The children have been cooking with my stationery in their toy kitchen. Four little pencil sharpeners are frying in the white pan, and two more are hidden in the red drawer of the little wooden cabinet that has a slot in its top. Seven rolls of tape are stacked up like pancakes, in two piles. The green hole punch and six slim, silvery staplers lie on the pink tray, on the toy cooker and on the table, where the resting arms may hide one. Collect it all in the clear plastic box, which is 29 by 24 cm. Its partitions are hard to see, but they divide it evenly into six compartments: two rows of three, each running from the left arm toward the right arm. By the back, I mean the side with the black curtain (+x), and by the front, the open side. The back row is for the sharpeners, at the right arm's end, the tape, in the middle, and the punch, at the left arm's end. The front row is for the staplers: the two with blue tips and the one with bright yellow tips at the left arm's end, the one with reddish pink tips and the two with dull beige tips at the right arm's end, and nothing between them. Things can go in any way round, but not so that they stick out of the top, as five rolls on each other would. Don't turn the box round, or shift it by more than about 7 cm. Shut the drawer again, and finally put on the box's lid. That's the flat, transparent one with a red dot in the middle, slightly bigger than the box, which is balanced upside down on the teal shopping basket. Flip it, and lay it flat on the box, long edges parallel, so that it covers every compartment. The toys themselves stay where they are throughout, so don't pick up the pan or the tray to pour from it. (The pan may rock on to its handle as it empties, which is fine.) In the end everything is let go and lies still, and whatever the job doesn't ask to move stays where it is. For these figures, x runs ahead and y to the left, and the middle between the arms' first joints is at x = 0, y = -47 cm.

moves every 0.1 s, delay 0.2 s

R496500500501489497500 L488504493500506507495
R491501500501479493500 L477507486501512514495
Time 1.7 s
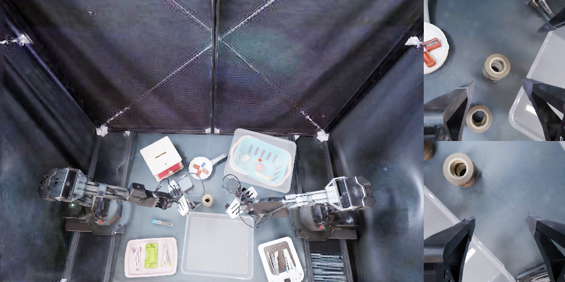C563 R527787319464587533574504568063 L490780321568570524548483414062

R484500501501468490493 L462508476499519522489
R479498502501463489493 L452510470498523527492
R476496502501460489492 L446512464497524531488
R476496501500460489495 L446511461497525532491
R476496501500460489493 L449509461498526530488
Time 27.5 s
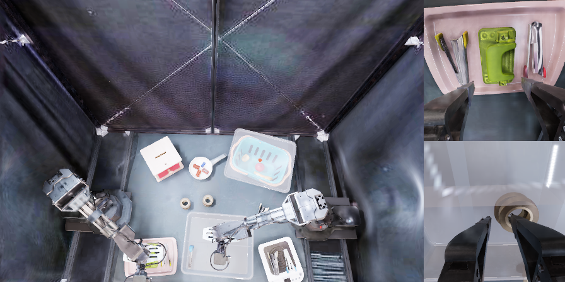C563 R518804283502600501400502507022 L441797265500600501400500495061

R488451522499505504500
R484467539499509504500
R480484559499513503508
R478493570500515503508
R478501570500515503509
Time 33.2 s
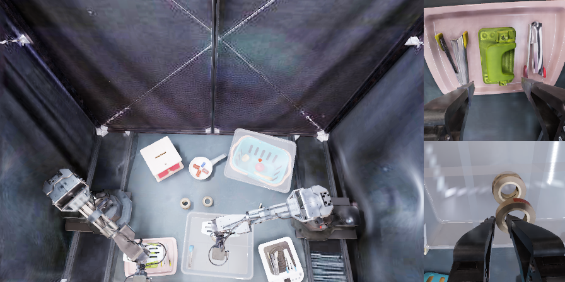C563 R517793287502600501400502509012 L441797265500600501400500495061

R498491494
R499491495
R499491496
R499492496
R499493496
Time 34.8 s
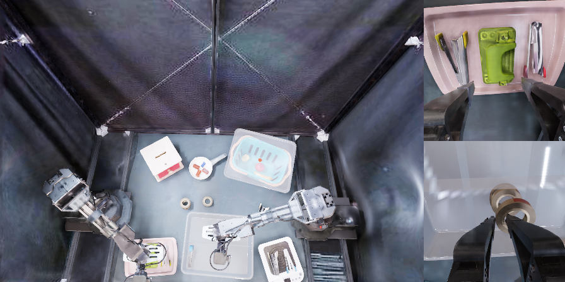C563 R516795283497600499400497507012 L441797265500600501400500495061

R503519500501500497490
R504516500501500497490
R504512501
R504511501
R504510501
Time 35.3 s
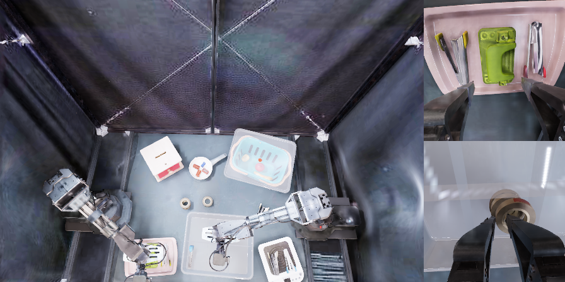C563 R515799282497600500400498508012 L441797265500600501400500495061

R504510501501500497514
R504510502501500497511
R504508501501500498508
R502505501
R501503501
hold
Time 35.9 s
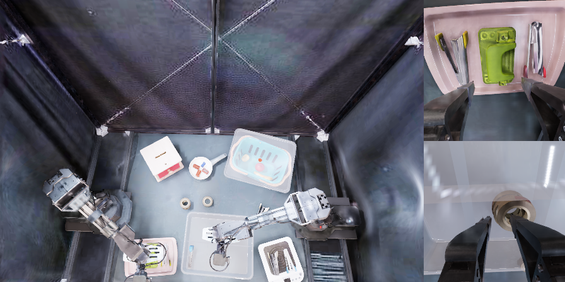C563 R516801282499600500400499508022 L441797265500600501400500495061

R500487500
R500474500
R497460506
R492449511499502503500
R488461531499507503505
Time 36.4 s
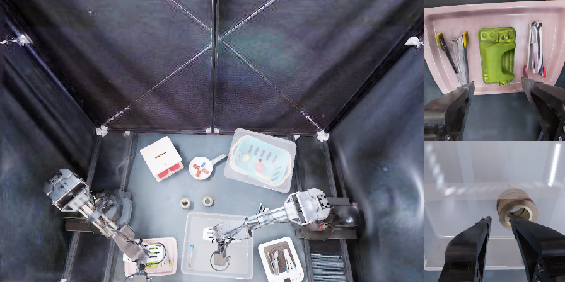C563 R518799283503600501400503508022 L441797265500600501400500495061

R484476550499511503505
R481489567499514503508
R480496573500516503505
R482505568500515502506
R483512563500513501500
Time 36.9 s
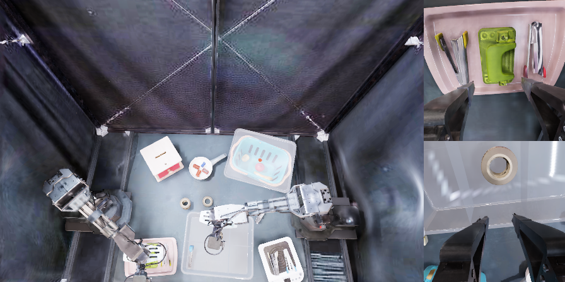C563 R514790299502600501402502520029 L441797265500600501400500495061

R486518546500509502500
R490522532500506502500
R493519516500503502500
R495515508
R498508505
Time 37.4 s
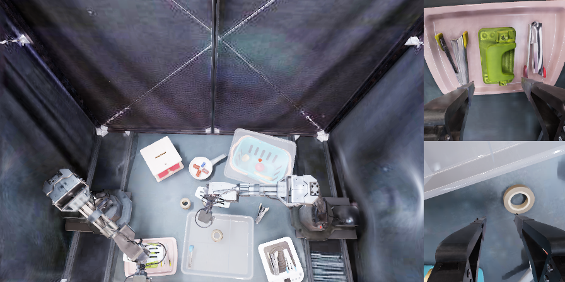C563 R508797320501600500406501535034 L441797265500600501400500495061

R500504504
R500500504
R500500504
R500500504
R500499503
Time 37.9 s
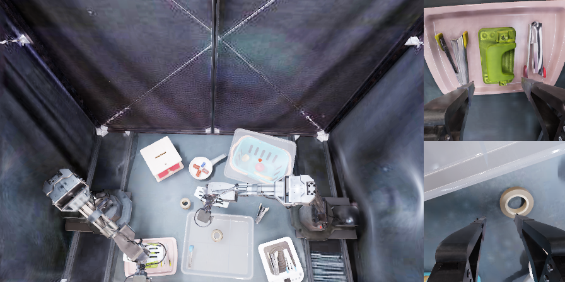C563 R508801320500600501407500536034 L441797265500600501400500495061

R500499503
R500498503
R500499502
hold
hold
hold
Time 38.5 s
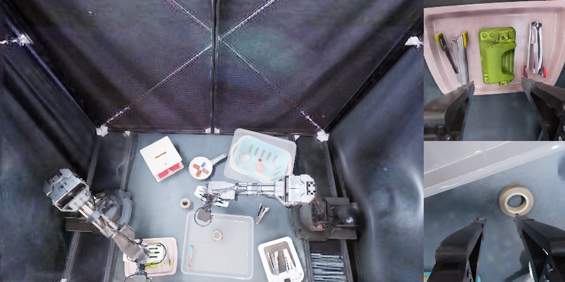C563 R508801321500600500407500536034 L441797265500600501400500495061

R499507499
R498516497
R499521497
R500522498
R500518498
R500514498
R501509498
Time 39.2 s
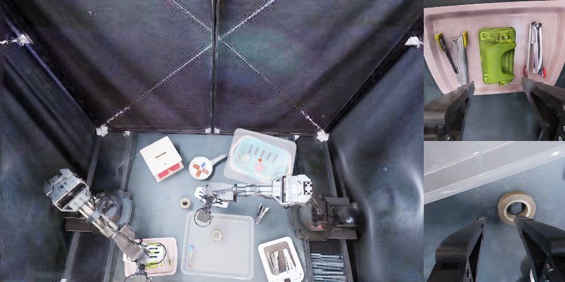C563 R507806321499600500407499536034 L441797265500600501400500495061

R501506498
R501504498
R501503498
R501503498
R500502498
R500502498500500499466
R500501498500500500466
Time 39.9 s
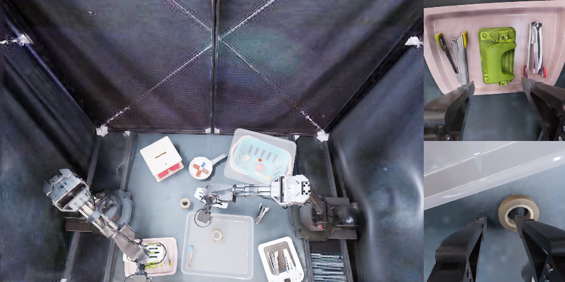C563 R507809321500600500407499536034 L441797265500600501400500495061

R500500498500499500481
R499500498500499500489
R499500499500499500489
R500499499500499500489
R500486499
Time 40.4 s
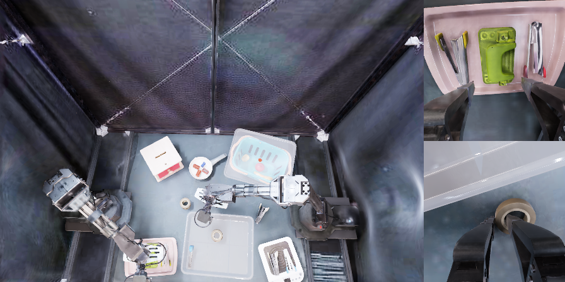C563 R507809321500600500407500536012 L441797265500600501400500495061

R500474499
R498454499
R495437500500500503490
R497441489500497504490
R501452478500495504490
R506472457500490503490
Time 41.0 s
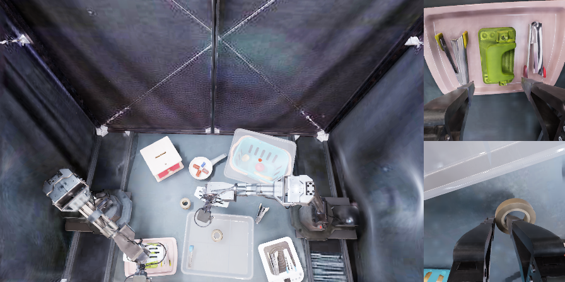C563 R509798320503600500407503536012 L441797265500600501400500495061

R511486441500486503490
R515495436500485502490
R515499438500486502490
R512498452500490502490
R510498463500492502490
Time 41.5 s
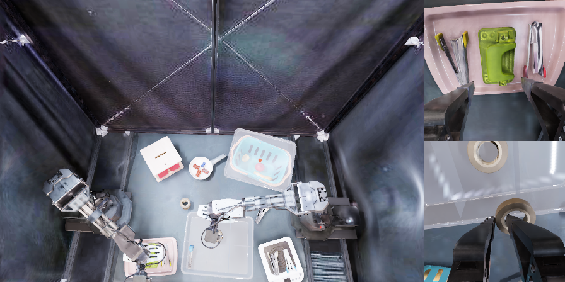C563 R513791298502600500402502518012 L441797265500600501400500495061

R506496476500495502490
R504495484500496502490
R501494493
R499494498
R499493502
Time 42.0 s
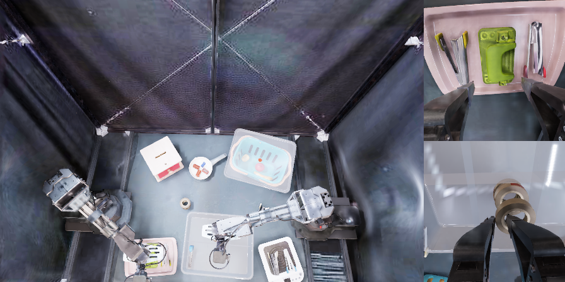C563 R517793284502600501400502507012 L441797265500600501400500495061

R499493502
R499493502
R499493502
R499495501
R499497501
hold
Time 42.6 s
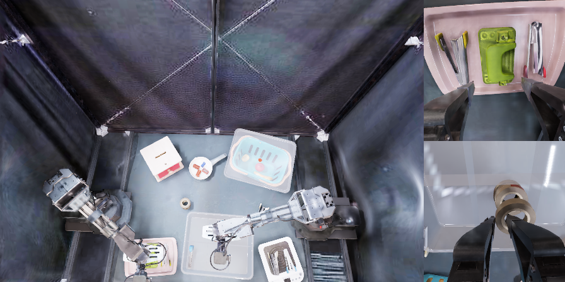C563 R517792284500600500400500506012 L441797265500600501400500495061

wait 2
R499507501 L498500496
R499514502 L496500493501501500500
R501518501 L497500494
R501520499 L499499495
R502519499 L502506497
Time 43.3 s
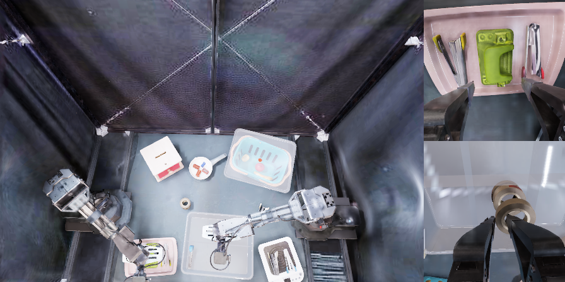C563 R516793283499600500400499506012 L440797264500600502400500496061

R502519499 L503512497
R503515500 L503518498
R503512500 L501521500
R503510500 L500519500
R503510500 L500517500
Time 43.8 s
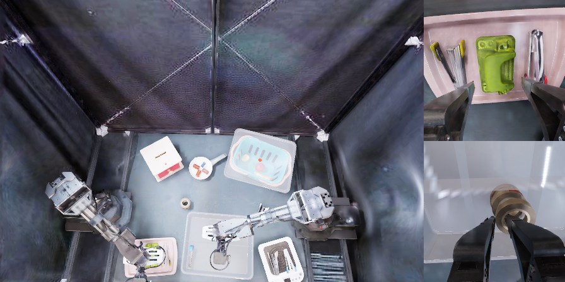C563 R516796283498600500400498507012 L441801263500600502400501496061

R503510500500501497514 L500513500
R502509500500501497511 L499511501
R502507500500500498508 L499506501
R501504500 L499503501
R500487500 L499501501
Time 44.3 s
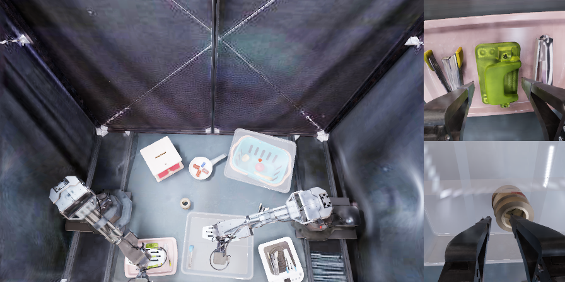C563 R516798283499600500400499507022 L441807263501600501400501496061

R500473500 L499501501
R495461510500502501500 L499501501
R488453519500504503500
R479465541500508503500 L499501501500500500460
R473478558500511503500 L500501500500500500460
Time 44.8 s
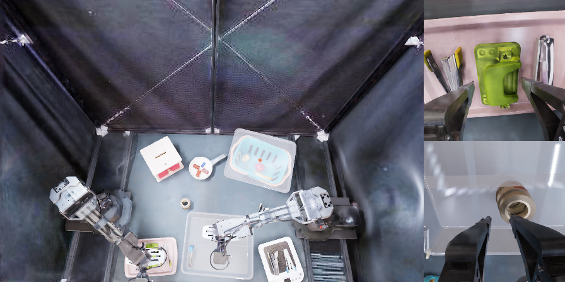C563 R517792284503600501400503508022 L441807263500600502400500496061

R470490570500513502500 L500500500500500500460
R470498573500514501500 L500500500500500500460
R473501572500513501505 L500487500500500500460
R475501572500512501505 L500474500500500500460
R479501573500512501500 L504456500
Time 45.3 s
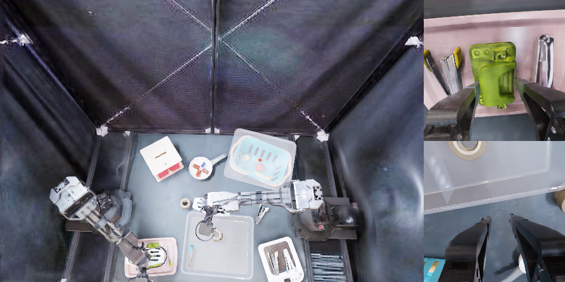C563 R506787310501600500403501526023 L441807263500600502400500496045

R482501574500512501500 L510443499
R485502575500511502500 L526453508498502498490
R488503576500511502500 L542467518498503499490
R490504572500510502505 L558482528498502499490
R492505569501510501505 L566491532498501499490
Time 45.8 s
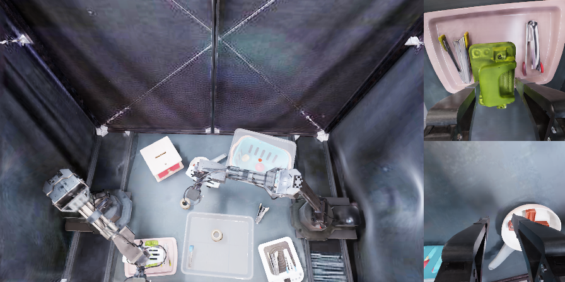C563 R498790342501600500410501544026 L444792265499600503400499500045

R494512552501507501500 L569496534499502499490
R495518537501505501500 L570497535499503499490
R495515519 L566496533499503499490
R495511507 L564496533499502498490
R495502503 L554495527499502498490
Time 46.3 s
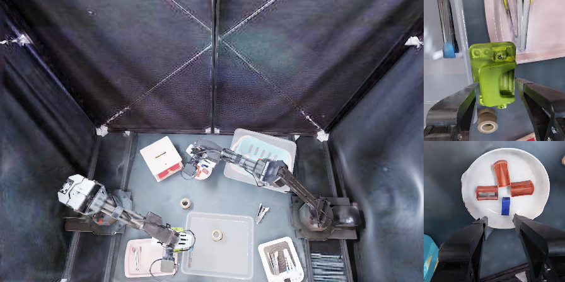C563 R496798366502600499417502555030 L470791279498600502400498506045

R497498503 L545494523
R499496502 L532493516
R499494502 L524493512499501498490
R499495501 L515492507
R499495501 L510491504
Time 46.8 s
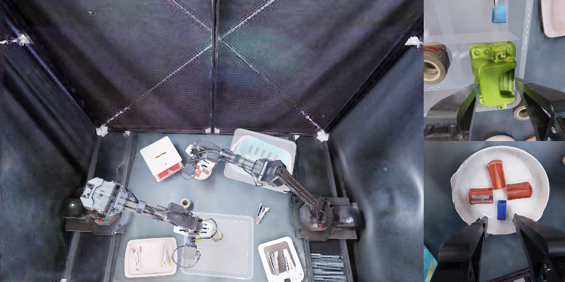C563 R495801367501600500417501555030 L488793289498600502400497509045

R499495501 L507490502
R499495501 L506491502
R499495501 L506491502
R499495501 L506491503
R499495500 L505492502
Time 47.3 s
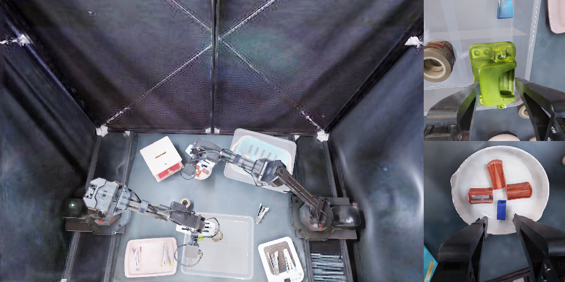C563 R495801367501600500416501555030 L490792290498600502400498509045

R499495500 L503494501
R499496500 L502496500
R499496500 L501497500
R499496500 L501497500
R499496501 L501497500
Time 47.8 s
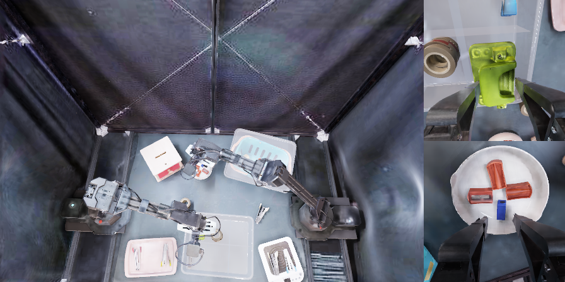C563 R495801367501600500416501555030 L491791290499600501400499509045

R499497500 L500497500
R499497500
R499498500
hold
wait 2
R503507503500505501500 L500512501
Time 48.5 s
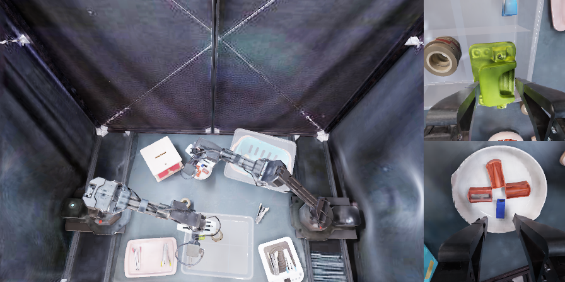C563 R495800367501600500416501555030 L492790290500600501400499509045

R505515504500510500500 L500522502
R505521504499509500500 L499531502
R505523503499506499500 L497537501
R504521502499503499500 L496535500501499503490
R504520500 L496531500
R504517500 L496526499
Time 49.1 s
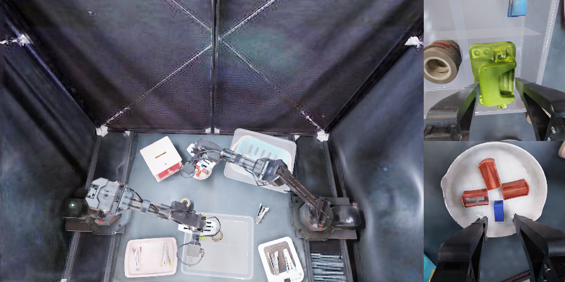C563 R495803368498600501421498562030 L493797290502600501400502509045

R505516499499501497500 L495523499
R506515499499501497500 L495517499
R506515499498501497500 L494513500
R505515499499501497500 L494511500
R505515498498501497500 L495510499
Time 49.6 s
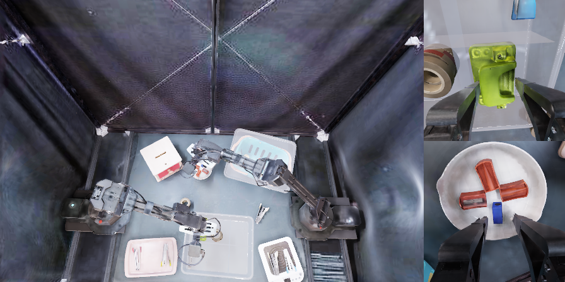C563 R495804369498600501422497562030 L493803290502600501400502509045

R505513500499501497470 L495510500501500502514
R504510499499500498470 L495510499501500503507
R503506500499500499484 L496507499501500502505
R502505500499500499490 L497506499
R501504500500500499490 L498503499
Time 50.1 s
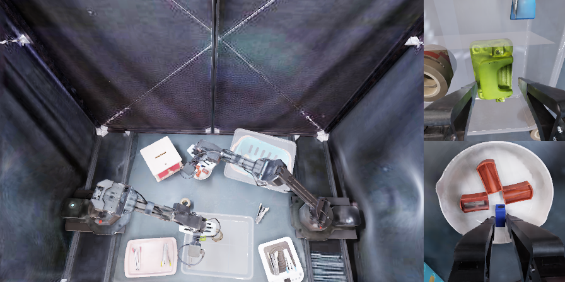C563 R495806368499600501422499563011 L492804291500600501400500508052

R502505500500500499490 L498502499
R502505500 L499501499
R501504500
R501504500
R501491500 L500487500
R501478500 L500475500
R501458500 L500456498
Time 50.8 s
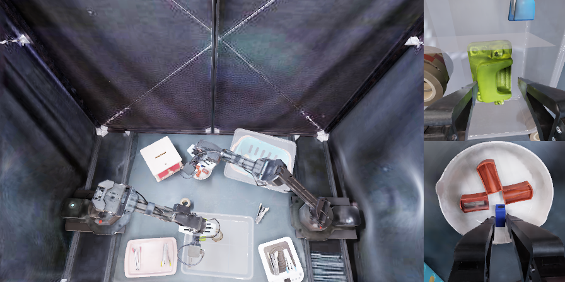C563 R495806368499600500422499563011 L491806291499600502400499508052

R497441502 L502441496499500497500
R496429501 L491450487499498496500
R496422500501500503490 L479464479499496497500
R504427488501497504490 L463482466499495497494
R513435475501495504490 L451495460499495498494
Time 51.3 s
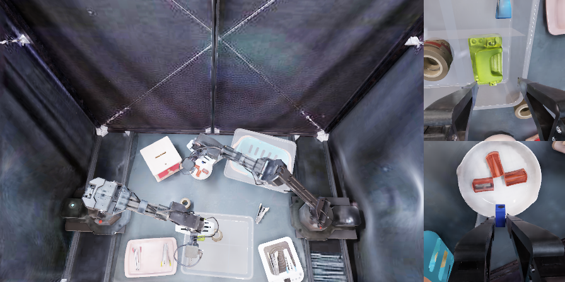C563 R496790368502600499422502563011 L488791289498600502400497506051

R521448457503491507490 L446501458499494498494
R526459442503488509490 L445503458499494499500
R529474430503485509490 L451504462499494499500
R532484428502484508490 L456505466499495499500
R533489431502485508490 L473513479499497498500
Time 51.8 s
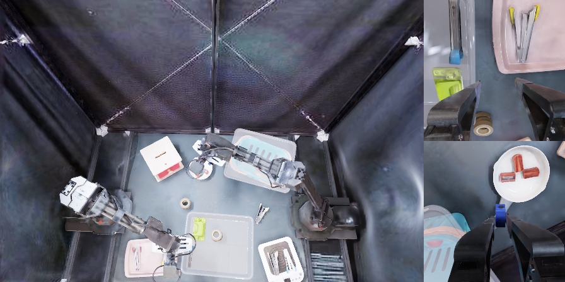C563 R506772355499600500417499556011 L466791272498600502400499495043

R533491433502486508490 L486521489
R533496434502486508490 L497521497
R532502433502485507490 L500518500
R531515438502485506490 L502511500
R530524440503484506490 L501506500
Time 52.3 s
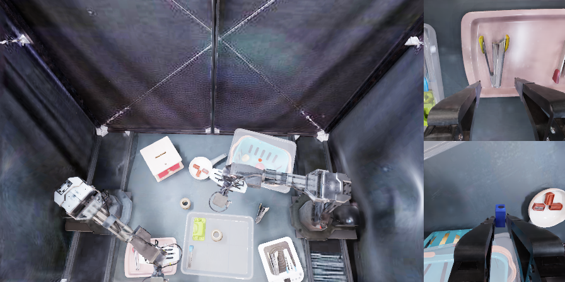C563 R522771327489599501408490538011 L456798264500600501400500492043

R526531447503484506490 L501502500
R523535452503485505490 L501502501
R518531462502488504490
R514526468502490503490
R509517477501493503490
